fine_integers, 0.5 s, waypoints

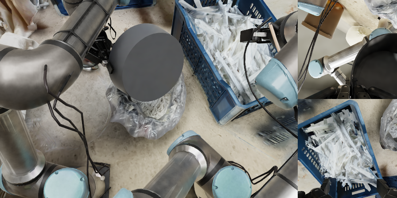R 372 -301 412, 46 1 -89, 1 100 2, 88. L 330 103 336, -88 -48 9, 38 -80 -47, 6. Camera 14 -4 978, 32 0 -95, -1 -100 -1
37230,-30087,41227,231,26644,209,8759,32955,10325,33580,18604,10027,-23185,603

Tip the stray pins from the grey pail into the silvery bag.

37230,-30088,41228,231,26643,208,8760,39193,12614,39026,23526,13122,-17746,15
